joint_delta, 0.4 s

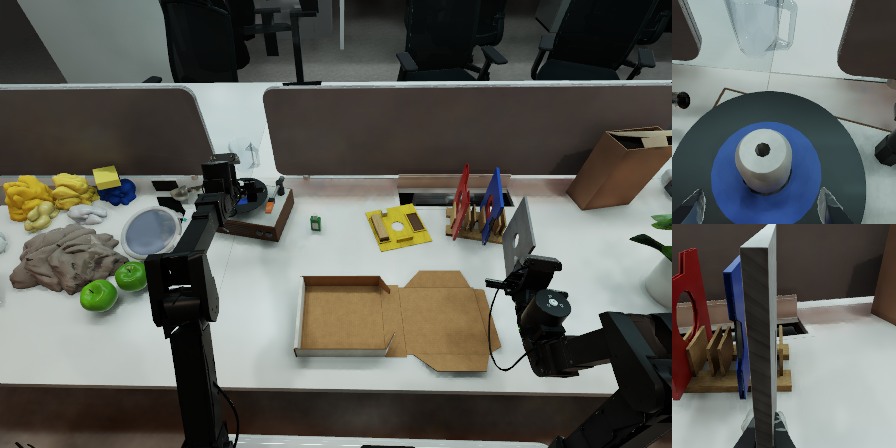R joints -1 100 22 71 12 0, 416 -337 130, 97 -20 -11, -20 -98 -1, 6. L joints 7 129 110 -12 1 0, 640 379 157, 83 9 -55, 11 -99 1, 54. Camera -66 76 819, 66 3 -75, 2 -100 -2

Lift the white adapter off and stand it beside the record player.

R500500500500500500494 L501504505493499500501
